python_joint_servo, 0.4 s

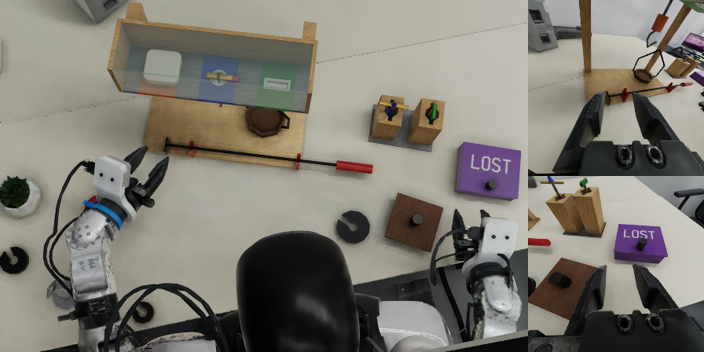R joints 37 -19 -36 -32 41 24 17, 163 -317 49, 86 -14 -49, -17 -99 -2, 35. L joints -14 37 14 -7 -33 33 -39, 329 166 81, 74 -60 -30, -57 -80 18, 36. Camera -5 42 1085, 27 -4 -96, -16 -99 0
right.servo_j([0.650, -0.338, -0.630, -0.561, 0.709, 0.419, 0.298])
right.gripper.move(0.035)
left.servo_j([-0.243, 0.644, 0.238, -0.125, -0.575, 0.574, -0.681])
left.gripper.move(0.036)

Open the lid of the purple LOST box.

right.servo_j([0.582, -0.231, -0.626, -0.392, 0.630, 0.227, 0.320])
right.gripper.move(0.036)
left.servo_j([-0.118, 0.746, 0.445, -0.118, -0.643, 0.663, -0.679])
